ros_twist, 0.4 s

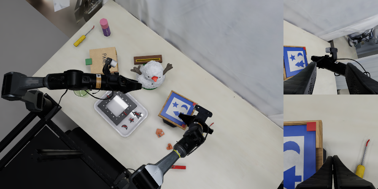R 459 -332 181, 48 11 -87, 22 -98 -1, 0. L 338 -63 439, 65 -68 -34, -14 -55 83, 41. Camera 170 -243 1273, 18 16 -97, 67 -74 0

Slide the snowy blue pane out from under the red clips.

right_twist: {linear: {x: -0.001, y: 0.042, z: -0.017}, angular: {x: 0.00, y: 0.00, z: 0.00}}
right_gripper: {position: 0.000}
left_twist: {linear: {x: 0.000, y: 0.000, z: 0.000}, angular: {x: 0.00, y: 0.00, z: 0.00}}
left_gripper: {position: 0.040}
